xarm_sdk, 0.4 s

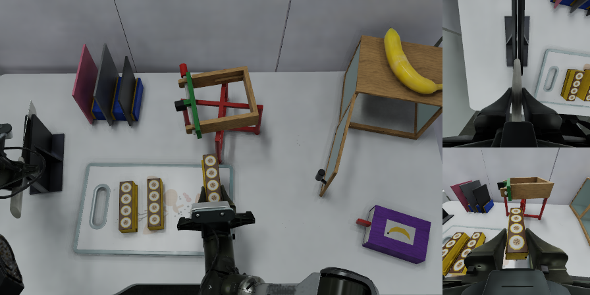R 291 39 131, 94 10 -34, 10 -99 1, 33. L 302 455 145, 3 1 -100, 12 -99 -1, 18. Camera 5 4 999, 41 2 -91, 2 -100 -2
right.set_servo_cartesian([291.5, 38.9, 131.5, 179.0, -70.4, 7.0])
right.set_gripper_position(282)
left.set_servo_cartesian([301.5, 455.1, 144.9, -179.6, -1.8, 7.0])
left.set_gripper_position(154)

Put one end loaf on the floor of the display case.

right.set_servo_cartesian([305.0, -20.8, 167.6, 176.1, -71.9, 8.7])
right.set_gripper_position(267)
left.set_servo_cartesian([301.7, 455.1, 144.9, -179.6, -1.9, 7.0])
left.set_gripper_position(0)
